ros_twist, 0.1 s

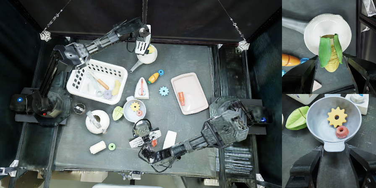R -74 -2 51, 74 34 -59, 41 -91 -1, 39. L 323 -23 102, 11 -16 -98, 97 -18 14, 44. Camera -164 -11 962, 26 1 -97, 5 -100 0

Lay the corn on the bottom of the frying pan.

right_twist: {linear: {x: 0.000, y: 0.000, z: 0.000}, angular: {x: 0.00, y: 0.00, z: 0.00}}
right_gripper: {position: 0.032}
left_twist: {linear: {x: 0.004, y: -0.002, z: 0.000}, angular: {x: 0.00, y: 0.00, z: 0.00}}
left_gripper: {position: 0.037}
